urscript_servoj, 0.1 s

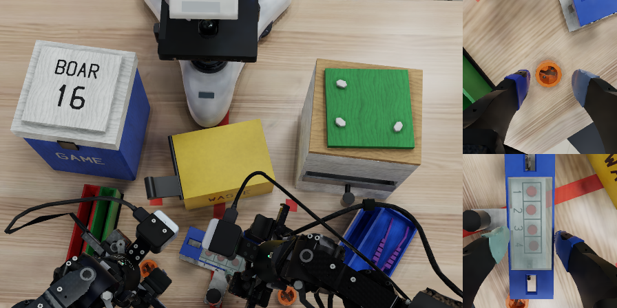R joints 18 38 -66 93 26 14 -31, 192 -29 47, 15 45 -88, 95 -31 0, 44. L joints 2 -38 43 102 -23 6 49, 178 103 38, 26 -22 -94, -65 -76 0, 40. Camera 58 -25 903, 33 1 -94, 4 -100 0
servoj([0.3208, 0.6646, -1.1583, 1.6219, 0.4503, 0.2387, -0.5367]) # right
rq_move(143) # right
servoj([0.0312, -0.6621, 0.7464, 1.7755, -0.4040, 0.1016, 0.8617]) # left
rq_move(153) # left

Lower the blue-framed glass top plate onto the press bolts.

servoj([0.3176, 0.6434, -1.1693, 1.6094, 0.4354, 0.2345, -0.5386]) # right
rq_move(255) # right
